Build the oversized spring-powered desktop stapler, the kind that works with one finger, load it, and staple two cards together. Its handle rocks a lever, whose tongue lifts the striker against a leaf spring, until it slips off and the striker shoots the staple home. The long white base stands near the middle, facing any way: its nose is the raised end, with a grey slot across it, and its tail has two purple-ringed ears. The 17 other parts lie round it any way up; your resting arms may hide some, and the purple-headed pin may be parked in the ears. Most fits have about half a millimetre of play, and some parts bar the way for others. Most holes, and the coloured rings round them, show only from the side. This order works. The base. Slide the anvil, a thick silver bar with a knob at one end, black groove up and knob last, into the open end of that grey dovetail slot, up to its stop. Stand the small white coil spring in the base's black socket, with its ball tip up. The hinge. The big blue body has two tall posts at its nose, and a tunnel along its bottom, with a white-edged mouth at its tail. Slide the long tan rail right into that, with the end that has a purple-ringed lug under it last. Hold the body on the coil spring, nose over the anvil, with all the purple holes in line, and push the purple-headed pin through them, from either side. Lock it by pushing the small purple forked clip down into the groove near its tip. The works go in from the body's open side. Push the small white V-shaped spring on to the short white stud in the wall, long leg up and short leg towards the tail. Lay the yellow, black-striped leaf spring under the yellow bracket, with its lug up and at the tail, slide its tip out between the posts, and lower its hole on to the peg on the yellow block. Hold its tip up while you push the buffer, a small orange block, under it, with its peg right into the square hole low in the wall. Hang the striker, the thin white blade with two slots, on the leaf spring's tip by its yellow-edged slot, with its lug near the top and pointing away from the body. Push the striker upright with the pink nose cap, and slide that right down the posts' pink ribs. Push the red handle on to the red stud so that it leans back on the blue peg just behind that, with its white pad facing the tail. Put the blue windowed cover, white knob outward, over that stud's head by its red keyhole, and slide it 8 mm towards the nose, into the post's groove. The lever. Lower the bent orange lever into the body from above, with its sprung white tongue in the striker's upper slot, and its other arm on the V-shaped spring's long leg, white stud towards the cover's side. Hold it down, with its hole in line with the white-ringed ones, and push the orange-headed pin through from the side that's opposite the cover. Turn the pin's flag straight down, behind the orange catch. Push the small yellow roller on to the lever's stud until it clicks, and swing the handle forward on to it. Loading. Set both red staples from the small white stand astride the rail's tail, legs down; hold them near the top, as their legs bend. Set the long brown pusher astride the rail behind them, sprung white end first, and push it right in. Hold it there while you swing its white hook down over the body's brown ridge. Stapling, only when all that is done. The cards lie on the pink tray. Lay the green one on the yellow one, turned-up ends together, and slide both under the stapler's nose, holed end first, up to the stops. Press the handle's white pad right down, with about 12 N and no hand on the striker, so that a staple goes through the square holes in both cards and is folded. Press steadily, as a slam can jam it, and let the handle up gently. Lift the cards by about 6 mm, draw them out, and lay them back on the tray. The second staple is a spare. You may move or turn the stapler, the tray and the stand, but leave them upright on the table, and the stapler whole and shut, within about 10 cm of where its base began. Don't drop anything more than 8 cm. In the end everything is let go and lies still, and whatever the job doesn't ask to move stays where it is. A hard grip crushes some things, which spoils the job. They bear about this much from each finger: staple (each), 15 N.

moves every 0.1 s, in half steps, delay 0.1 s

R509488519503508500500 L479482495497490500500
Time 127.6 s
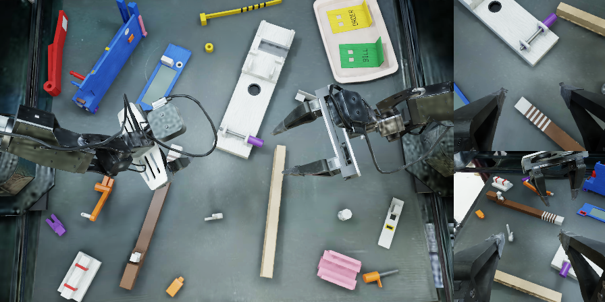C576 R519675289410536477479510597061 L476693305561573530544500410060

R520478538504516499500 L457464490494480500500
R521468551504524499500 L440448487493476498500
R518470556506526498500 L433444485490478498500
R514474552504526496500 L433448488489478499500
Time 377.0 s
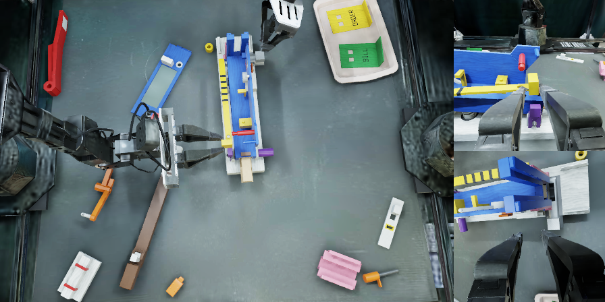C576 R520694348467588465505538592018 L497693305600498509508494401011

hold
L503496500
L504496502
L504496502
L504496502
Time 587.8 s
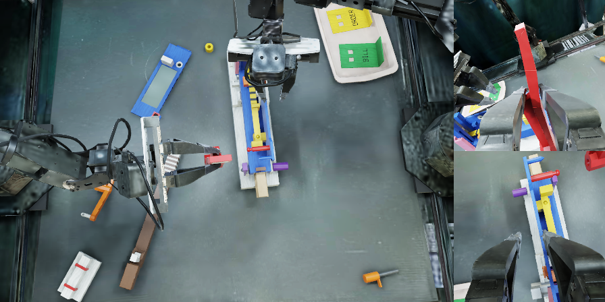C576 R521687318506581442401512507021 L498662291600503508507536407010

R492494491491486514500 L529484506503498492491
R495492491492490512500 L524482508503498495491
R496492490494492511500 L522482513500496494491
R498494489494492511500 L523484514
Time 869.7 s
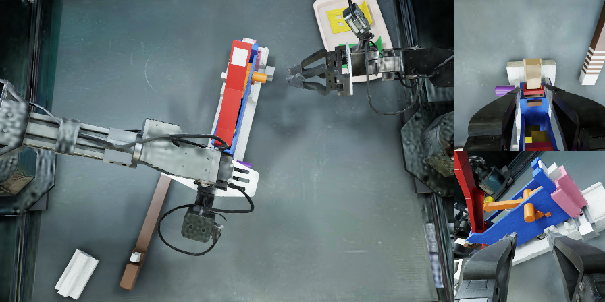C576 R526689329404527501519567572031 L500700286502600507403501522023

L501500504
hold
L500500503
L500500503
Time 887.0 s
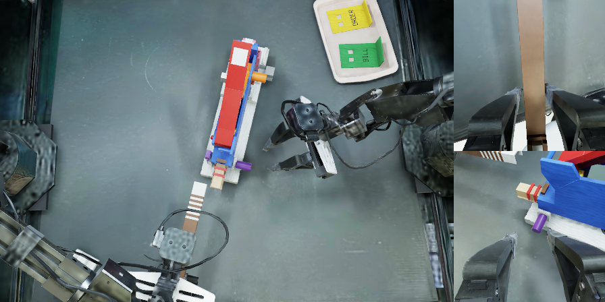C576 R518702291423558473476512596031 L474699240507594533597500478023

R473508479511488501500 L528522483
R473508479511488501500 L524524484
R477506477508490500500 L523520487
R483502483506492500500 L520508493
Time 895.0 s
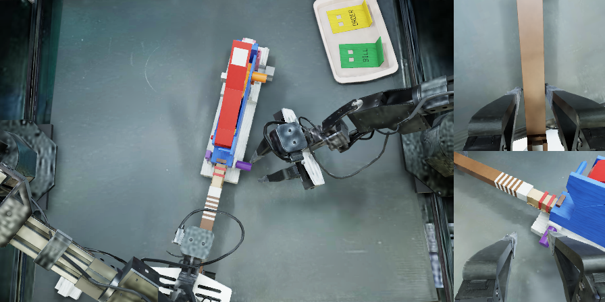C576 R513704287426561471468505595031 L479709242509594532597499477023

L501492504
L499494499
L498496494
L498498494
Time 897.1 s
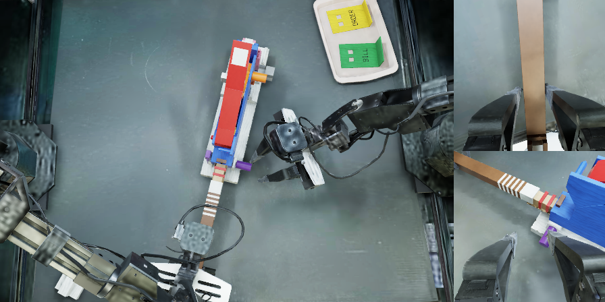C576 R513704287426561471468505595031 L479709244510594532597497477023

L502500511
L502502511
L502502511
L504502510
L501502504
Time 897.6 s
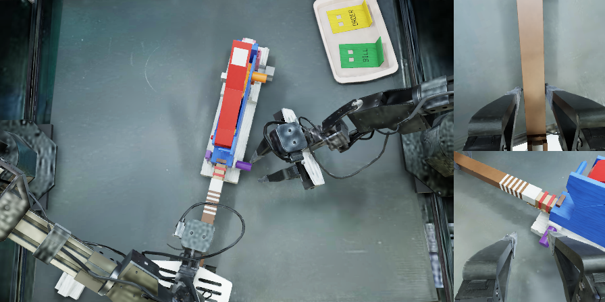C576 R513704287426561471468505595031 L480709245510594532597498477023

hold
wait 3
L499502501
L499500501
L500502508
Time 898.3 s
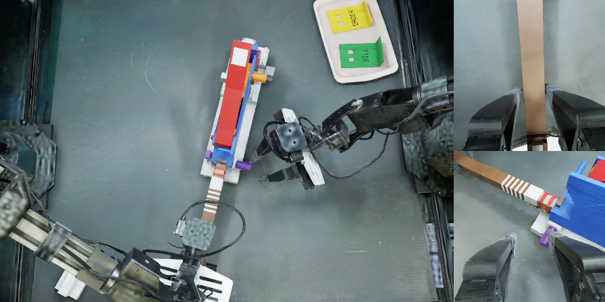C576 R513704287426561471468505595031 L480709245510594532597498477023

L501498510
L504498513
L503498516
L506498519
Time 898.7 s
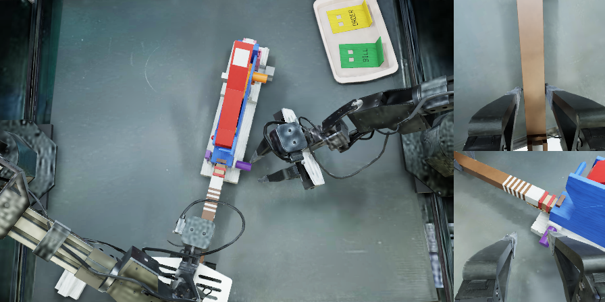C576 R513704287426561471468505595031 L480709247510594532597498476023

L505498517
L505498514
L504498513
L502498509
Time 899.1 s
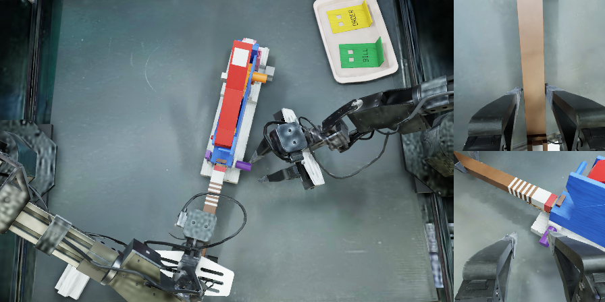C576 R513704287426561471468505595031 L480709249510594532597498477023

L504498504
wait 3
L502498506
L505498509
L504498513
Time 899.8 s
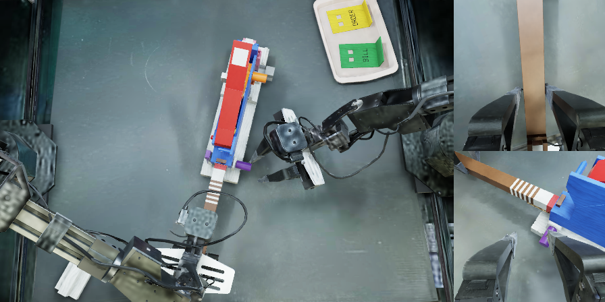C576 R513704287426561471468505595031 L481709250510594532597498477023

L505498517
L505496520
L506498522
L506498524
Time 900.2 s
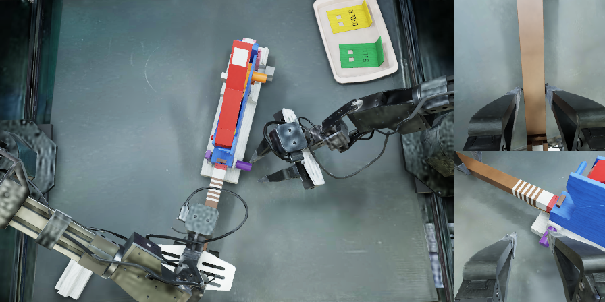C576 R513704287426561471468505595031 L481709251510594532597498476023

L506498524
L507498526
L508498527
L508500525
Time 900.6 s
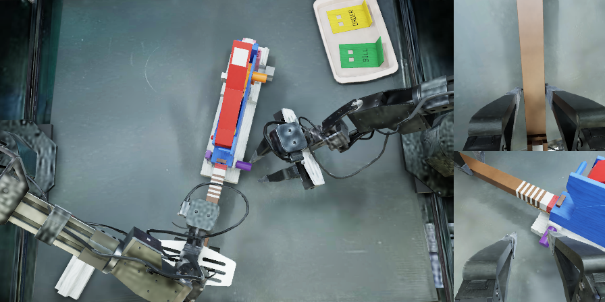C576 R513704287426561471468505595031 L481708253510594531597498476023

L508500525
L508500525
L508498525
L508498525
L508500525
L509500522
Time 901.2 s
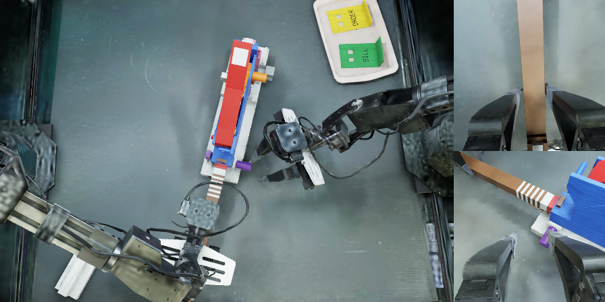C576 R513704287426561471468505595031 L481708253510595531597498475023

L506500519
L505500517
L505500514
L504500510
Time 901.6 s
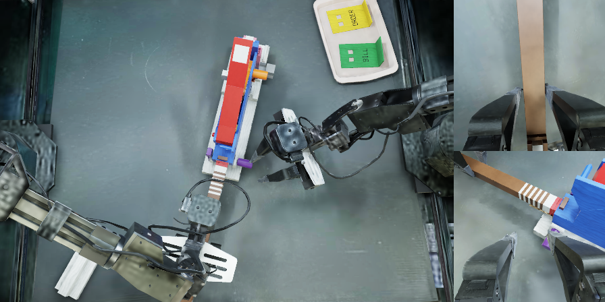C576 R513704287426561471468505595031 L482708254510595531597498476023

L502500506
hold
hold
hold
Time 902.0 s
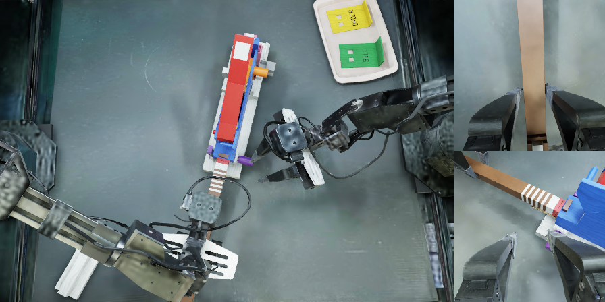C576 R513704287426561471468505595031 L482708255510594531597498476023

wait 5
L499504487
L501508480500498500490
L501508480
L497510470
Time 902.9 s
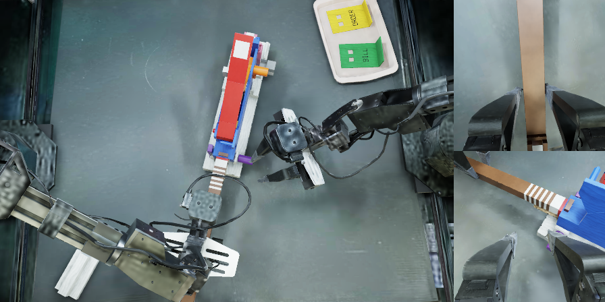C576 R513704287426561471468505595031 L483708257510594533598497478023

L492512461
L494512463
L496510466
L495510467
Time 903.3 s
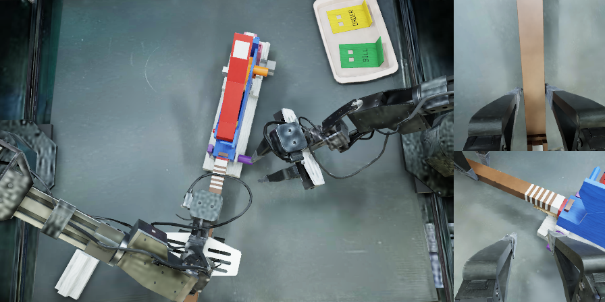C576 R513704287426561471468505595031 L483708256510594533598497479023

L495510470
L493510471
L494510473
L490510474496504501490
L492508475
L490510477
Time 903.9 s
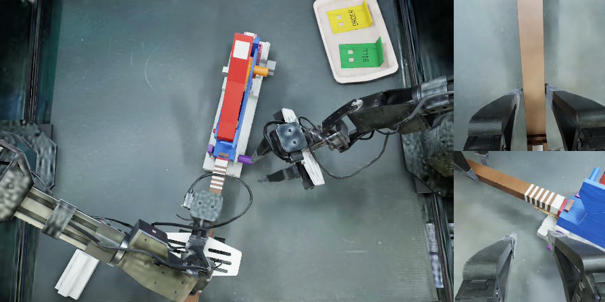C576 R513704287426561471468505595031 L484708256510594533598497480023

L491510478497504503490
L492510475497504503490
L493508477497504503490
L490510477497504503490
L491510478497504503490
L492510475497504503490
L492510475497504503490
L491508478
L493508480
L494508481
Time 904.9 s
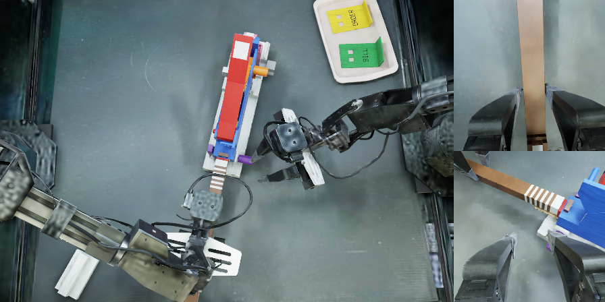C576 R513704287426561471468505595031 L483708256510594533598497479023

L494506481
L498500486
L499498493
hold
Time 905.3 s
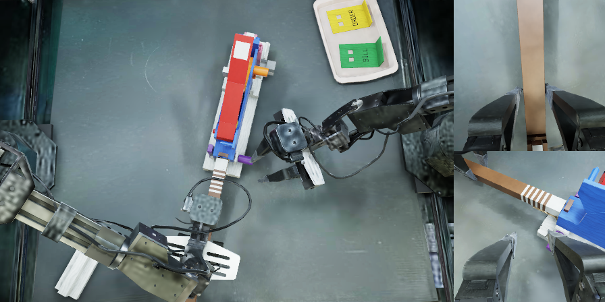C576 R513704287426561471468505595031 L483709255509594532598498478023

hold
hold
hold
hold
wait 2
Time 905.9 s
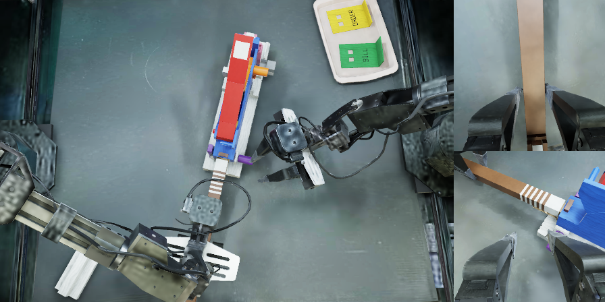C576 R513704287426561471468505595031 L483709254509594532598498478023

hold
L503500503
L504498504
L504496507
L505498509
L504498510
L504498513
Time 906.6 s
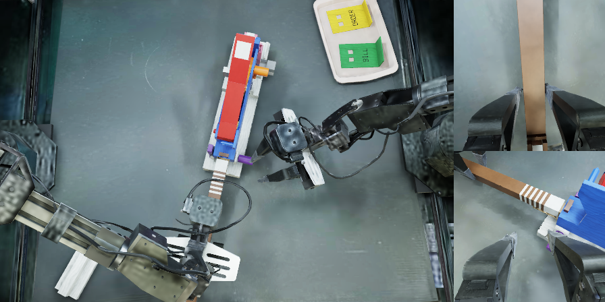C576 R513704287426561471468505595031 L483709254509594532598498478023

L503500519
L504498523
L504496523
L504496526
L503496524
L503496521
L502496520
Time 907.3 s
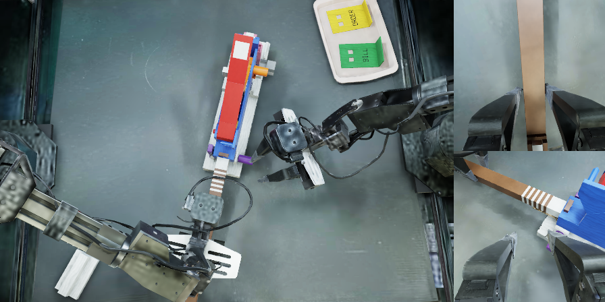C576 R513704287426561471468505595031 L483709255509594532598498478023

L500496518
L503494519
L502496517
L503494516
L501494510
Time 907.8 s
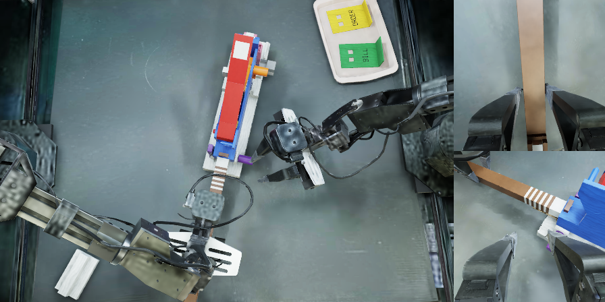C576 R513704287426561471468505595031 L484709257509594532598498478023

L500496503
L497498497
L500496497
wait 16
L504498513
L506498524
L509496535
